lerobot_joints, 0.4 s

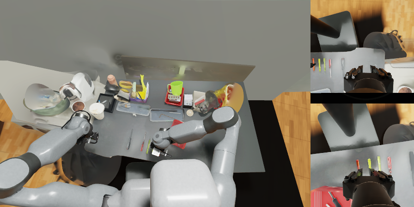R joints 27 69 -95 111 0 -22 -52, 298 4 40, 1 7 -100, 33 94 7, 24. L joints 78 43 -22 -120 50 -46 9, 334 369 241, 1 0 -100, 23 97 0, 28. Camera 50 31 1386, 40 -2 -92, -3 -100 1
{"right_j1.pos": 26.9, "right_j2.pos": 69.1, "right_j3.pos": -95.4, "right_j4.pos": 110.7, "right_j5.pos": -0.3, "right_j6.pos": -22.2, "right_j7.pos": -52.0, "right_grip.pos": 27, "left_j1.pos": 78.0, "left_j2.pos": 43.2, "left_j3.pos": -21.7, "left_j4.pos": -119.6, "left_j5.pos": 49.7, "left_j6.pos": -45.5, "left_j7.pos": 9.0, "left_grip.pos": 31}

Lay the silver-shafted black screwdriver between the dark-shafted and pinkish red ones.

{"right_j1.pos": 29.8, "right_j2.pos": 60.0, "right_j3.pos": -92.2, "right_j4.pos": 114.3, "right_j5.pos": 19.7, "right_j6.pos": -41.1, "right_j7.pos": -45.5, "right_grip.pos": 28, "left_j1.pos": 78.0, "left_j2.pos": 43.2, "left_j3.pos": -21.7, "left_j4.pos": -119.6, "left_j5.pos": 49.7, "left_j6.pos": -45.5, "left_j7.pos": 9.0, "left_grip.pos": 32}
